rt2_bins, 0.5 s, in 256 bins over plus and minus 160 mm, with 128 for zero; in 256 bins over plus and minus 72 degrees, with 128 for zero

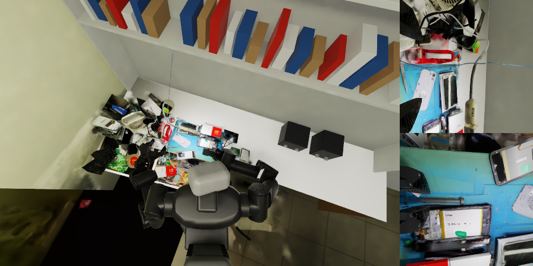R 368 -59 24, 36 23 -90, 92 -26 30, 20. L 376 325 236, 77 -26 -59, -31 -95 2, 92. Camera 53 19 1369, 33 1 -94, 1 -100 -1

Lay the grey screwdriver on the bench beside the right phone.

0 129 128 123 128 128 128 255 128 128 128 128 128 128 0
